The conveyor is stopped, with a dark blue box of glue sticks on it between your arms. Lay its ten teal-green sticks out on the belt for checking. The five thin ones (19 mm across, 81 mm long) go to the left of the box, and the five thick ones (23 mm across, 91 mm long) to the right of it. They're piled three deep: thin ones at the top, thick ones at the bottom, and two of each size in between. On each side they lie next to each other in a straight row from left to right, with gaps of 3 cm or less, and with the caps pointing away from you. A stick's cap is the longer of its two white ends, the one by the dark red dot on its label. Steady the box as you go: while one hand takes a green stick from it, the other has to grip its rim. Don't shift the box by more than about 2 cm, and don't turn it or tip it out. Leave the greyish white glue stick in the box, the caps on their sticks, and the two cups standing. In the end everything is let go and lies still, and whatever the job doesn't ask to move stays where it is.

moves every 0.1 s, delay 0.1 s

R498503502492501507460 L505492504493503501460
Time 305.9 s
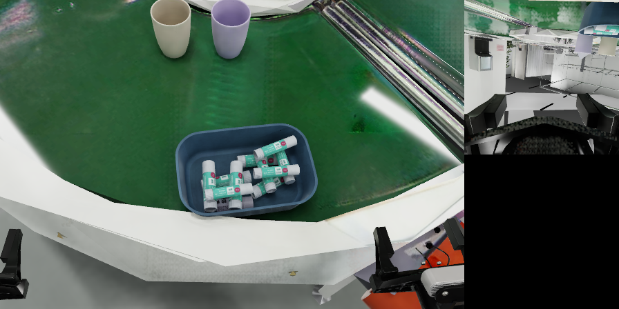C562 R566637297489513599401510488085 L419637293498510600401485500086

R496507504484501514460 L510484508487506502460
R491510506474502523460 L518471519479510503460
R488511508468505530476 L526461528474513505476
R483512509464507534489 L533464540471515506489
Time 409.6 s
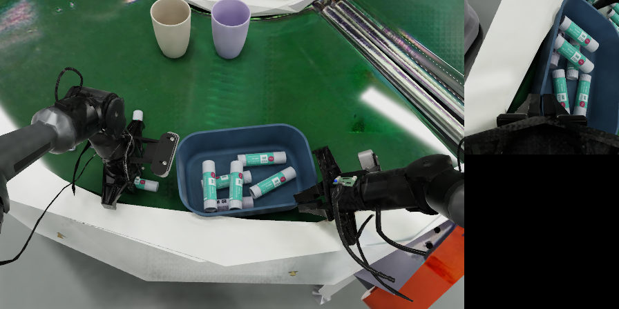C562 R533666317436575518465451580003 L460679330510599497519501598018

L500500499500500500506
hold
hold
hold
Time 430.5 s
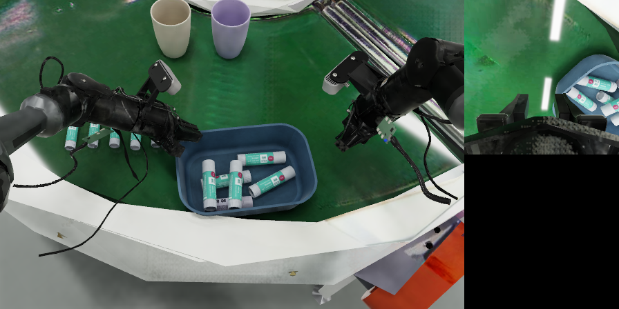C562 R553651344480597516432498427031 L488666349578561513460533585003

R465504494494516501500
R456506491491521501500
R451508487490525501500
R450510485490526500500
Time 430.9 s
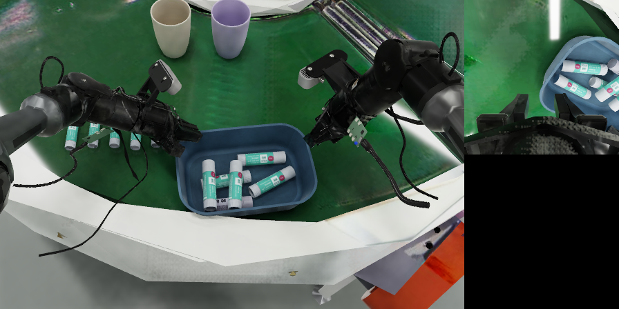C562 R541651342482597515420494440031 L488666349578561513460533585003

R452510481490527499500
R453510479491527498500
R455510476492528497500
R456509475493528497500
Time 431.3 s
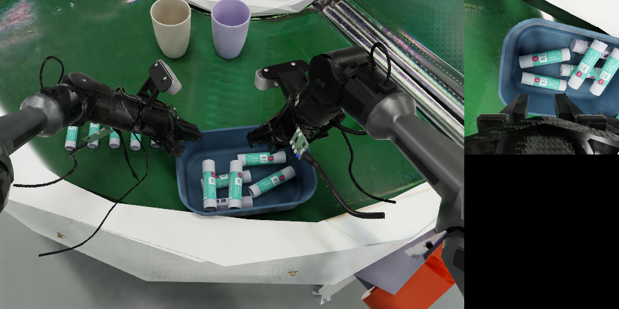C562 R523652335486598511406491466031 L488666349578561513460533585003

R461512475494526497500
R465513476496524497500
R476520481497518496500
R485524487498513496500
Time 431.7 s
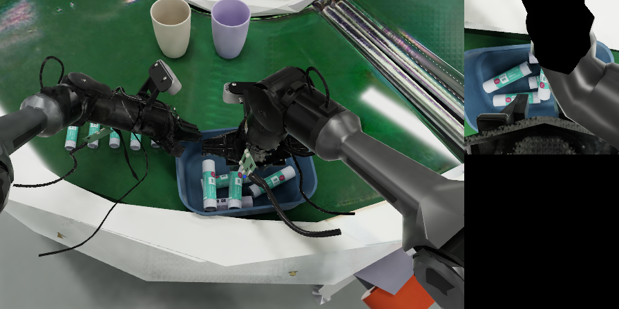C562 R507656326491599509400492497031 L488666349578561513460533585003

R495519495500507497500
R502513499500503497500
R505508500500501497500
R506506500500500497500
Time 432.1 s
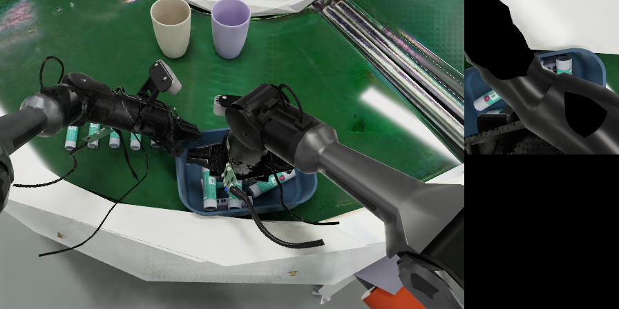C562 R505659324492599510400492504031 L488666349578561513460533585003

R506506500500499497500
R506506500500499497500
R506506500500499497500
R506506500500499497500
R506506500500499497500
R506505500500499497500
R506505500500500497500
R506505500500500497500
R506505500500499497500
R506505500500499497500
R506505500500499497500
R506505500500499497500
R506505500500499497500
R506505500500499497500
R506505500500499497500
R506505500500499497500
R505504500
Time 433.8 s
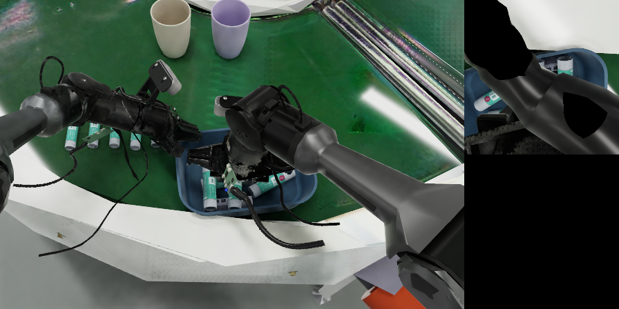C562 R505660324493599510400492504031 L488666349578561513460533585003

R503503500
R502502500
hold
hold
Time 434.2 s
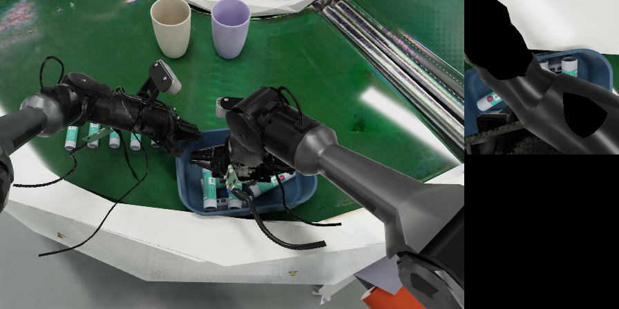C562 R506660324494599510400494503031 L488666349578561513460533585003

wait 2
R500510501
R500517502
R500516502
R499514501
R499512501
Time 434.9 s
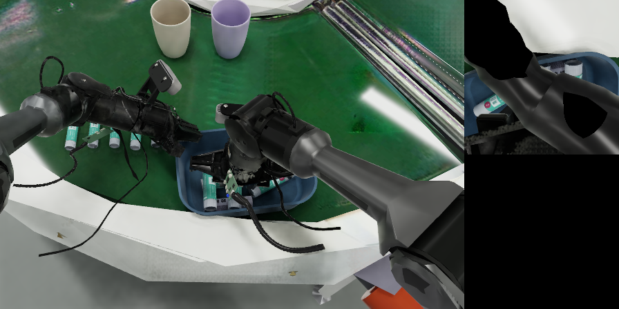C562 R506665324495599510400494503031 L488666349578561513460533585003

R499511501
R499510501
R499507501
R499506500
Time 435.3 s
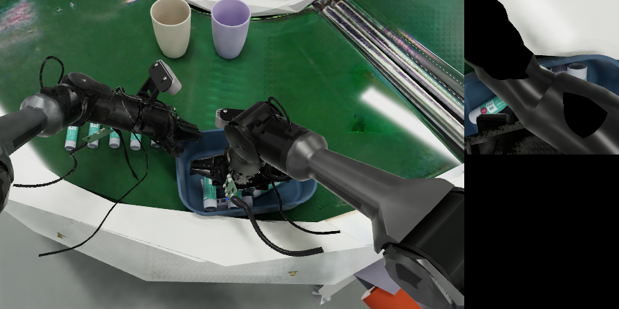C562 R506669325495599510400494503031 L488666349578561513460533585003

R499507500
R499508500
R499506500
R499503499
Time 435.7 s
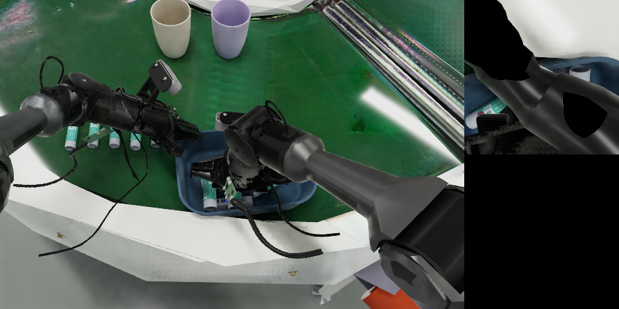C562 R506672325495599510400494503031 L488666349578561513460533585003

hold
hold
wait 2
R500499500501500500495
R500499500501500500495
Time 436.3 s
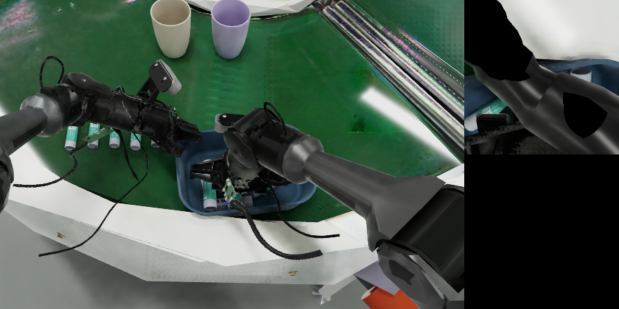C562 R506672324495599510400494503030 L488666349578561513460533585003

R500498500500500500492
R499498500500501500492
R499498500500501500492
R499498500500501500492
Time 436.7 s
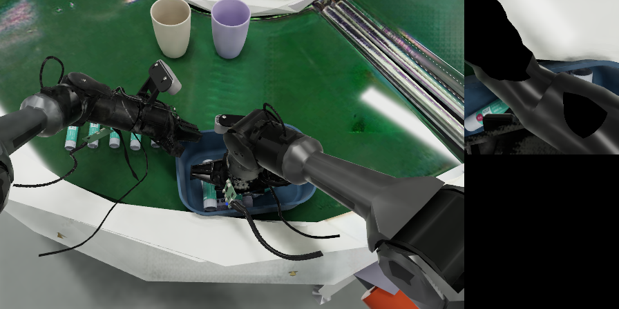C562 R506673324495599510400495502022 L488666349578561513460533585003

R499498500500501501495
R499498500500501501495
R499498500500501501506
R500498500
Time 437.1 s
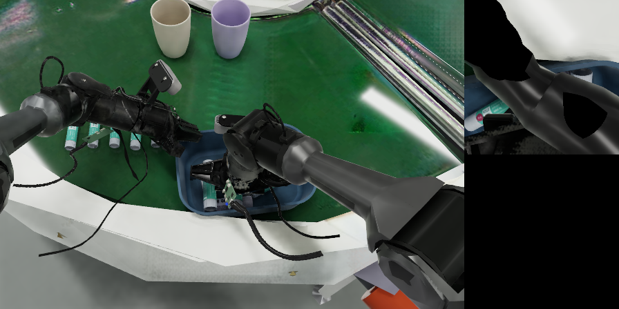C562 R506673324495599510400495502022 L488666349578561513460533585003

R499498500
R499498500
R500482500
R500465500
R513451511500500500500
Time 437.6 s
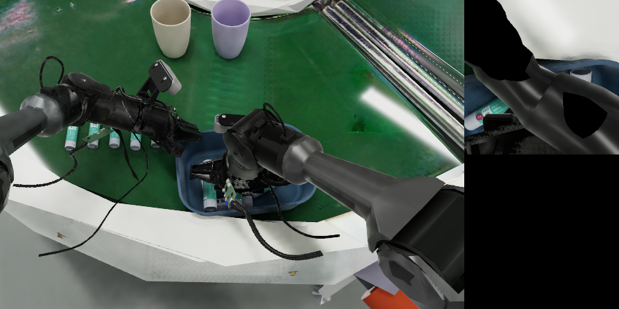C562 R506671325495599510400495502022 L488666349578561513460533585003

R527444521
R549461534500499499500
R564479541500499498500
R573492541500498498500
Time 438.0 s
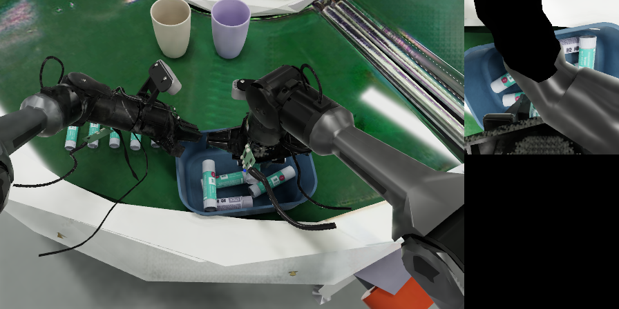C562 R516657333496599511400496503022 L488666349578561513460533585003

R576496539500497498500
R579499532499497498500
R580500528499497499500
R581500521499497499500
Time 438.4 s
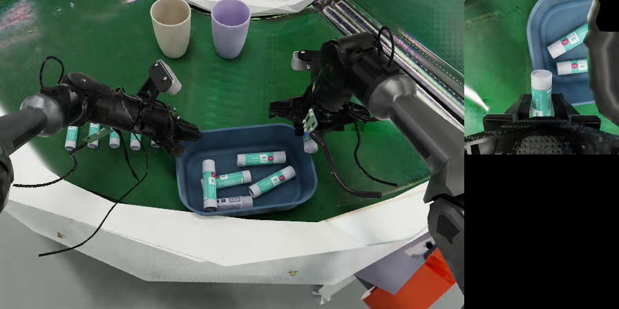C562 R544657348498599512400498501022 L488666349578561513460533585003

R582499516499497499500
R583499509499497499500
R584499504499497500500
R581504498500497500500
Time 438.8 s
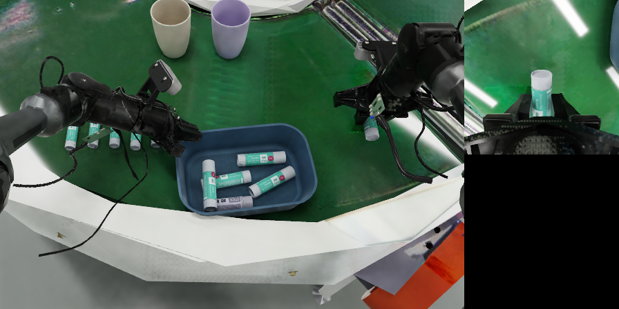C562 R569657354500599511400500499022 L488666349578561513460533585003

R577509494
R557523494
R540537496500498501500
R519541499
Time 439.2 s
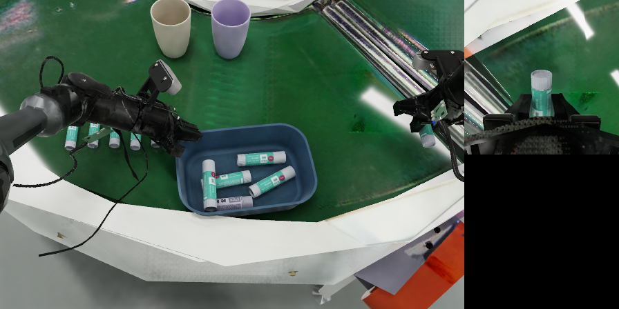C562 R594662352501600510400501497022 L488666349578561513460533585003

R506539500
R501528501
R500519502
R500513502
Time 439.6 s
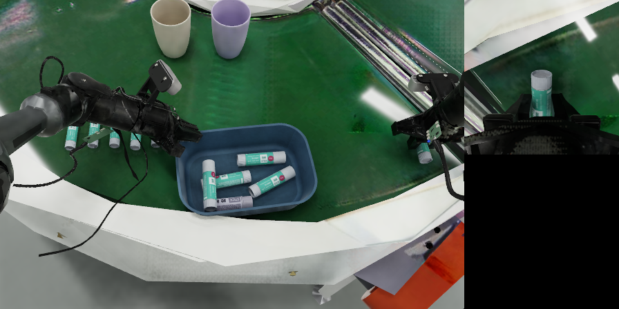C562 R597676351500600509400501495022 L488666349578561513460533585003

R500511502
R500506501
R500502501
hold
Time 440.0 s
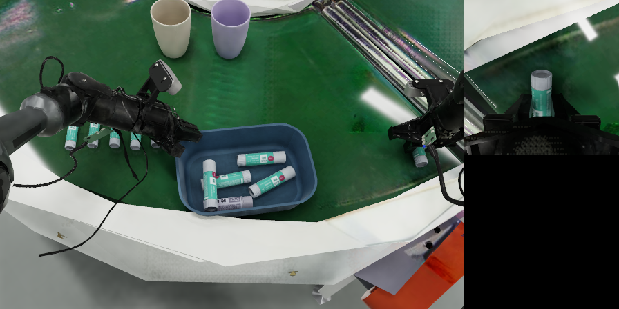C562 R597679352501600509400501495022 L488666349578561513460533585003

hold
hold
R500499501501501502514
R499499501501501501508
hold
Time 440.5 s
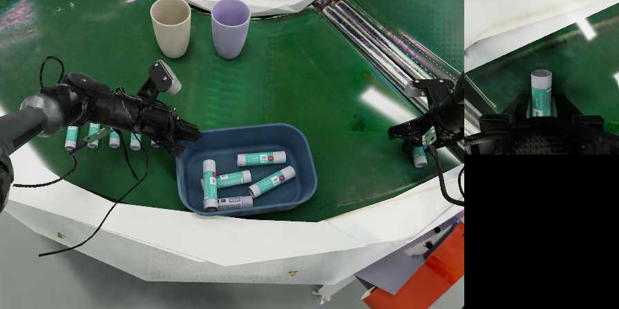C562 R597679352500600510400500496030 L488666349578561513460533585003

hold
hold
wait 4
R500483500
R500467500
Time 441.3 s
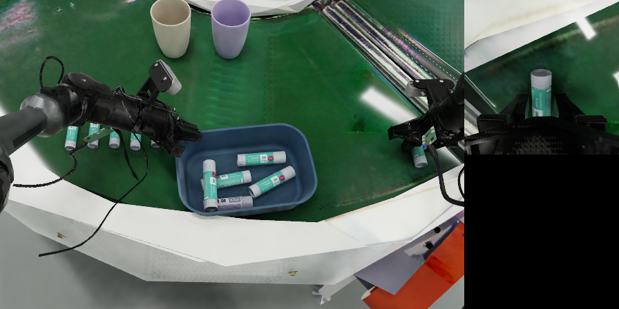C562 R597679352499599510400500496030 L488666349578561513460533585003

R487444503502500500500
R474430506504500500500
R449442509505500501500
R429461511506500501500
